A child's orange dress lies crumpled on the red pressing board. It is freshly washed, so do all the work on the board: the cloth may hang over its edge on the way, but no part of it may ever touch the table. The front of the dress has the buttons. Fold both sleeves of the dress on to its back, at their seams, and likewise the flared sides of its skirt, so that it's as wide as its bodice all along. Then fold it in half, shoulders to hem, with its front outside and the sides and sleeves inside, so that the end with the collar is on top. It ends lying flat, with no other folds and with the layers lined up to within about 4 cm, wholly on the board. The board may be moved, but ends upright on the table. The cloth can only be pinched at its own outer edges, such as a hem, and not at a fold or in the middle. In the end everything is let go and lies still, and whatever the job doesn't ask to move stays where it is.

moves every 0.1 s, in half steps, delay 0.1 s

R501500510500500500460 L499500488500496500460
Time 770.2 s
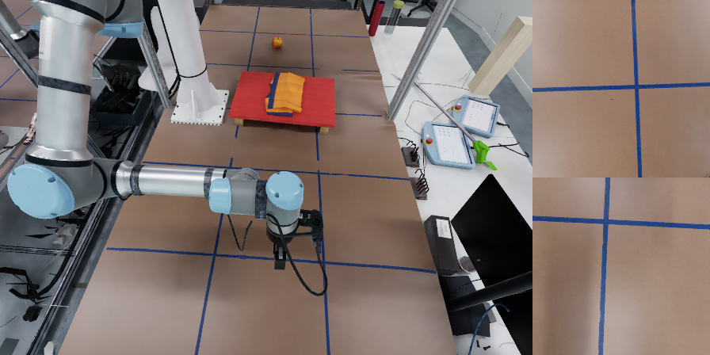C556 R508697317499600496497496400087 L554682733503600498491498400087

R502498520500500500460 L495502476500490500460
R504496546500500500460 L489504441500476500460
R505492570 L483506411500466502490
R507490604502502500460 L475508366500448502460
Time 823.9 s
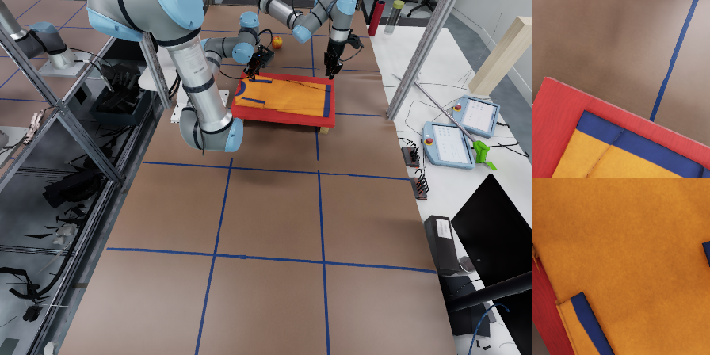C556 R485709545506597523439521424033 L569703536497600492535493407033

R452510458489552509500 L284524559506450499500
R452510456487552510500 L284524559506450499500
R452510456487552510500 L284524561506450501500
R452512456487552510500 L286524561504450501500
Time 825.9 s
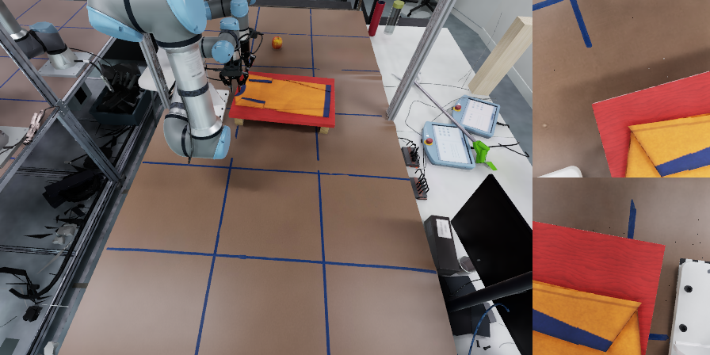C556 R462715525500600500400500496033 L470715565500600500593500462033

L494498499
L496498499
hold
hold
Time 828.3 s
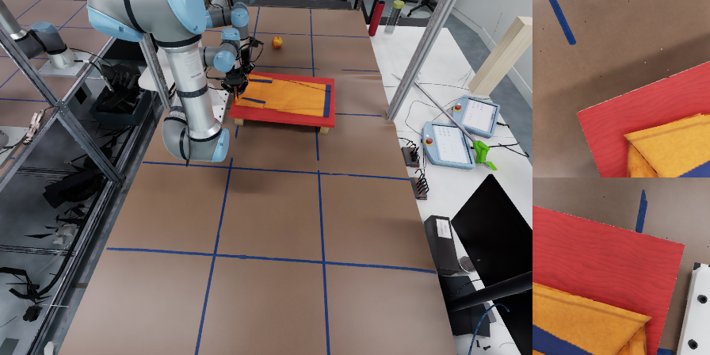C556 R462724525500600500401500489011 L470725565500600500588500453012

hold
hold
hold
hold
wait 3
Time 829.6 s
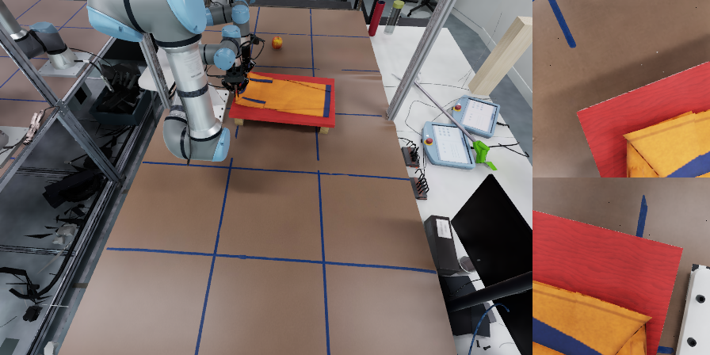C556 R464719524500600500400500490011 L472719564500600500589500454012

R575354487500512500490 L575354485500488500490
R593342482500514500490 L593342482500486500490
R614336478500518500490 L616338478500482500490
R632334476500522500490 L632336476500480500490
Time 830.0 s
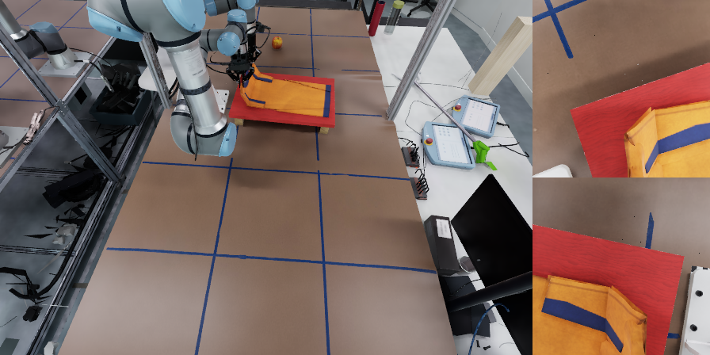C556 R472704523500600500400500494011 L480704563500600500591500458012

R652344471502524500490 L652344471500476500490
R665354467502526500490 L667354467500474500490
R683374463502528500490 L685376465500472500490
R695394462500530500490 L697394461500472502490
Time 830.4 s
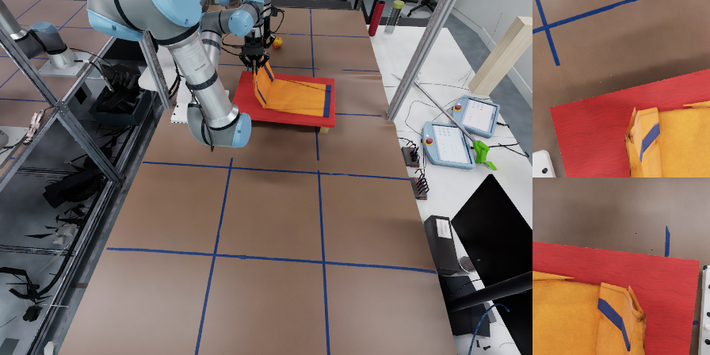C556 R492684519500600500400500505011 L500683559500600500595500468012

R704422458500528504490 L707424460502474504490
R712444458501524508490 L713446459503478508490
R712482458502518514490 L713484459504484514490
R711512460504512518490 L713514459504488518490
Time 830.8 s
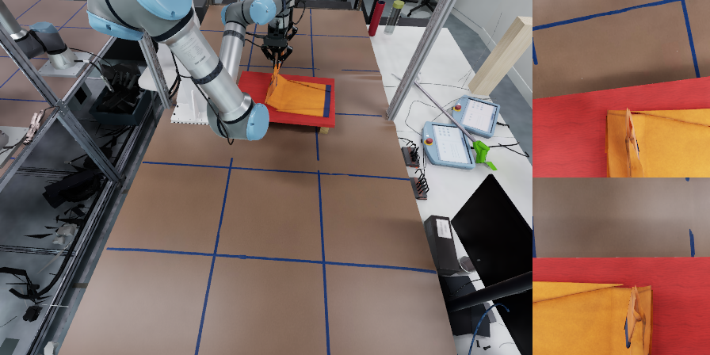C556 R517675514497600500401498517011 L524675554498600501597502478012

R701548461505506524490 L703548463505492524490
R691572462507504527490 L691574464505496528490
R675596464508502531490 L675596468506498532490
R663610466508500533490 L664612472506498533490
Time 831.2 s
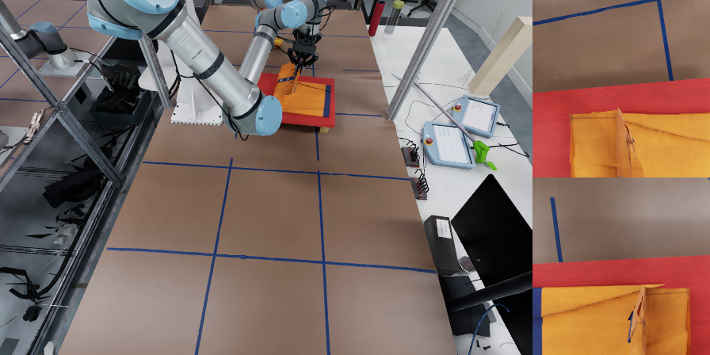C556 R538681510489599501403489519011 L545680549489599502597511480011

R647618470508500535490 L648620474506500535490
R635622471508500535490 L636624477506500535490
R618620475508500533490 L617620481506500533490
R602616479508500531490 L603616483506500532490
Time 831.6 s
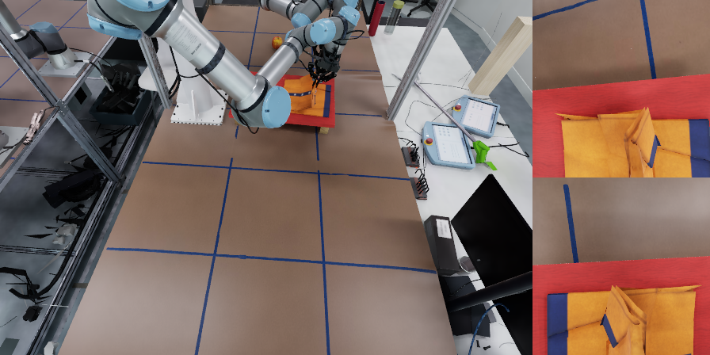C556 R558697506473596505406472519011 L566697545473596506594528481011

R583602484507500525490 L583600488505498526490
R567588486505500522490 L567588490505498522490
R549566490504500516490 L548566494504498516490
R535548494503500510490 L534548496501500510490
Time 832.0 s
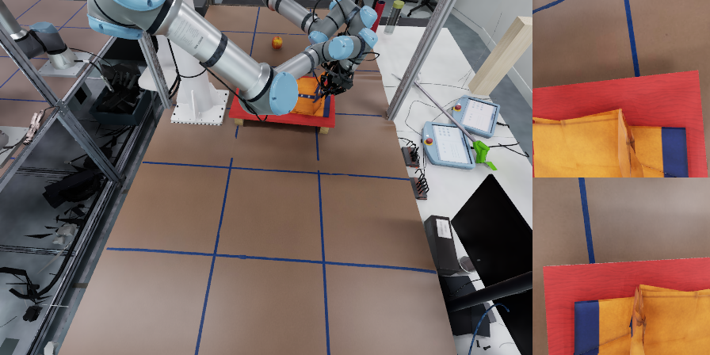C556 R567710504462592507409462518011 L575710544463592507591538482011

R522528497503500506490 L520528498501500506490
R514514498 L512514499
R508504501 L508506499
R504500501 L504502500
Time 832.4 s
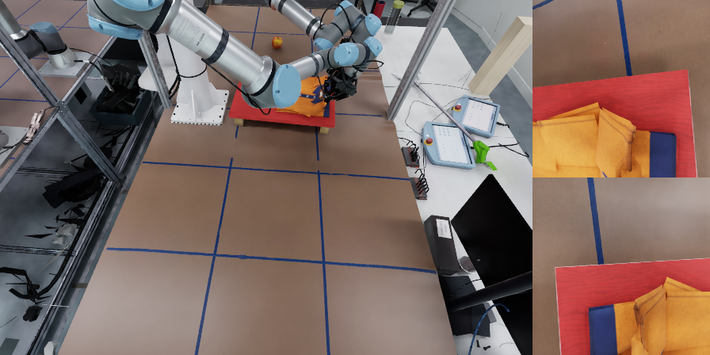C556 R570713504460591508410459518011 L577713544460591508590540482011

R504498501
R502498502
R502496502
hold
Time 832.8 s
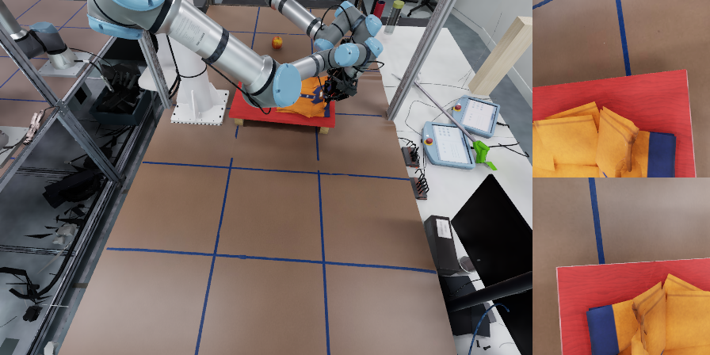C556 R570713504460591508410459518011 L578713543460591508590541482011

hold
hold
hold
hold
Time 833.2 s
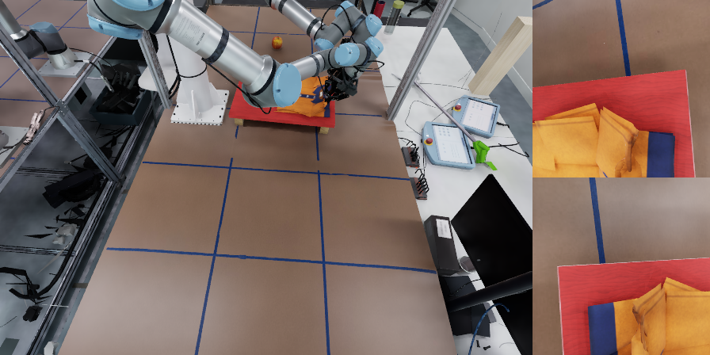C556 R570713504460591508410459518011 L578713543460591508590540482011

hold
hold
hold
hold
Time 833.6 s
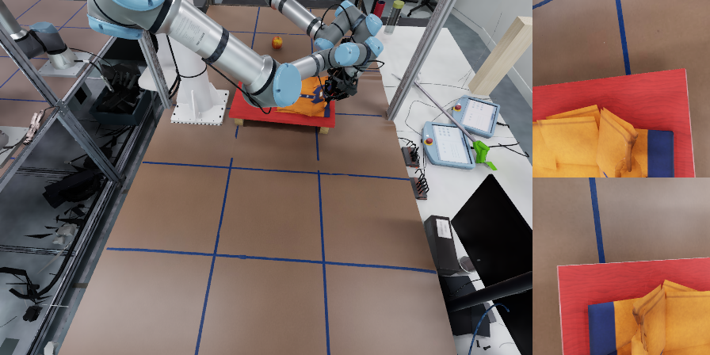C556 R570713504460591508410459517011 L578713543460591508590540482011

hold
hold
hold
hold
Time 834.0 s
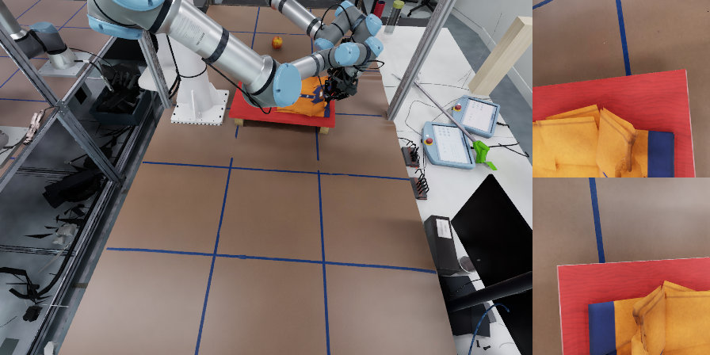C556 R570713504460591508410459517011 L578713543460591508590540482011

hold
hold
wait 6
R502502500500500500521 L502500500500500500522
R502502500500500500521 L502500500500500500522
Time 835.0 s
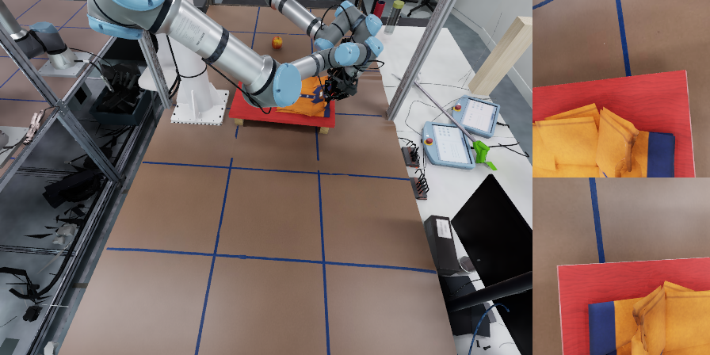C556 R570713504460591508410459517011 L578713544460591508590540482011

R504504500500500500521 L504500500500500500522
R506504499500500500521 L506500497500500500522
R510496497500498496519 L512494497500498496519
R514490496499496492505 L516490500499496492500
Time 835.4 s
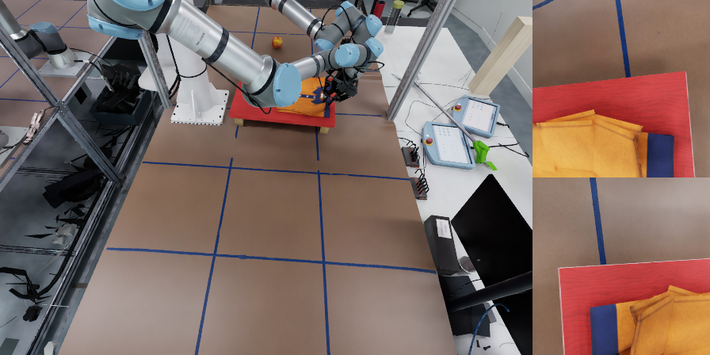C556 R570714503460591508410459518030 L578714544460591508590541482032

R519474488498492482500 L521476507498492482500
R522460479499490474500 L524464515499490474500
R515446458498486466500 L521448538498486466500
R509432444497482460500 L519434554497486460500
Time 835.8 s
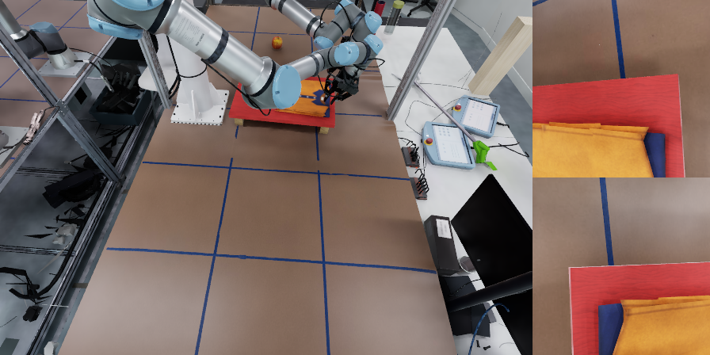C556 R572711502467594506407466515033 L581711544467594506593533485033

R492424422497482460500 L506426584495488460500
R476420404497482460500 L497420609495492460500
R455420383498484464500 L483422639494498467500
R439422368498486470500 L472422663494502470500
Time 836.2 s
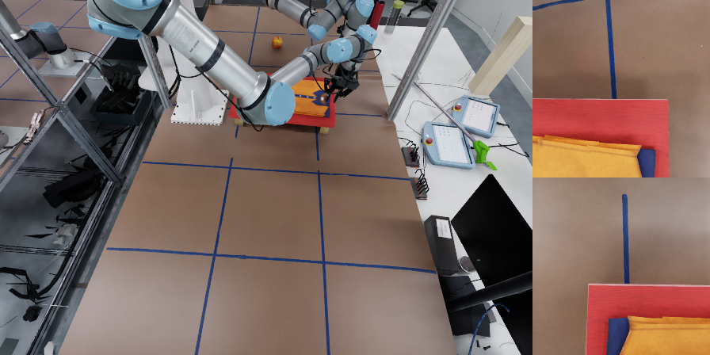C556 R571702492483598503402482508033 L582702554483599503598517489033

R428424360497488474500 L463426676495506474500
R421426355497488476500 L458428685495508476500
R427434366498490480500 L461436670496508480500
R433442379498492482500 L463442654496508482500
